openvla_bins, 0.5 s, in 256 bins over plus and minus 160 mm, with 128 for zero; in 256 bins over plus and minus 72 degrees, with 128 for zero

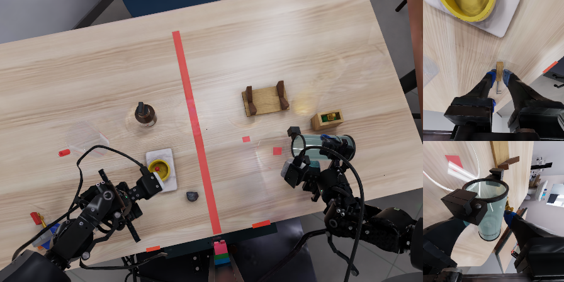R 245 18 736, 3 -59 81, 17 -79 -58, 60. L -192 150 736, -3 22 98, 52 84 -17, 13. Camera 779, 1 -21 -98

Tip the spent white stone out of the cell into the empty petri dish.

128 128 128 128 128 128 53 129 130 132 127 127 128 0
